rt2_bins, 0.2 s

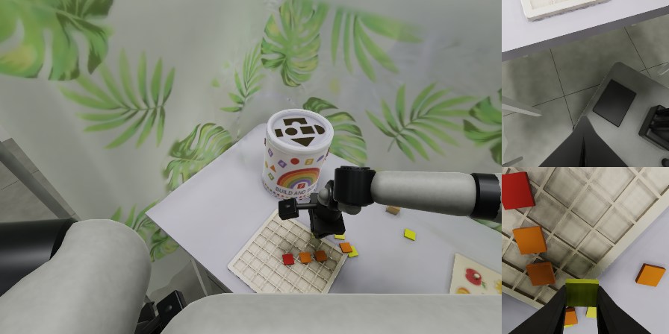R 386 -112 56, 1 2 -100, 100 -5 1, 24. L 185 189 26, 38 -59 -71, -84 -54 0, 0. Base. Camera 66 58 619, 69 0 -72, 0 -100 0

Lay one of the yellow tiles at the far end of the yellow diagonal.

0 134 139 125 125 130 134 196 128 128 128 128 128 128 255 128 128 128
